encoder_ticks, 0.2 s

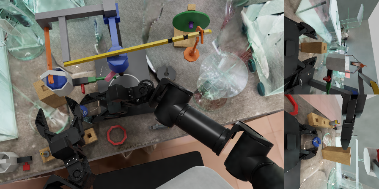R joints -28 -9 50 -65 -7 1 46, 407 182 11, 5 92 -40, 100 -5 0, 46. L joints 22 36 -25 -126 27 2 53, 428 245 135, 95 24 -21, 24 -97 0, 78. Camera 200 16 977, 22 -5 -97, -23 -97 0
1732,1951,2614,1304,1971,2062,2573,46,2293,2456,1762,619,2354,2073,2650,78

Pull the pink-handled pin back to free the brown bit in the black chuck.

1730,1952,2616,1307,1971,2060,2577,0,2293,2456,1762,619,2354,2073,2650,78
